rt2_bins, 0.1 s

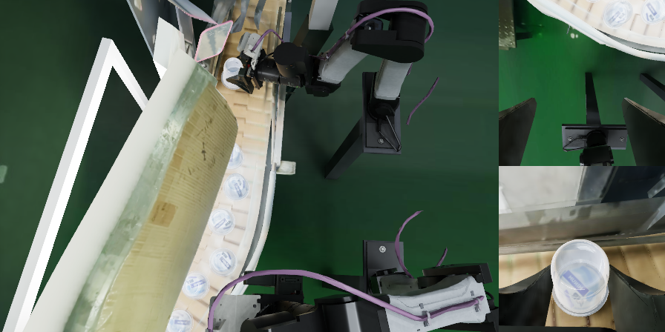R 389 -295 54, 93 -26 -26, -26 -96 2, 53. L 281 275 306, 49 0 -87, 1 -100 0, 87. Camera 320 206 1098, 1 -23 -97, -100 -5 0

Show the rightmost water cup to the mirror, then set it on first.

0 128 128 128 128 128 128 168 128 128 128 128 128 128 0
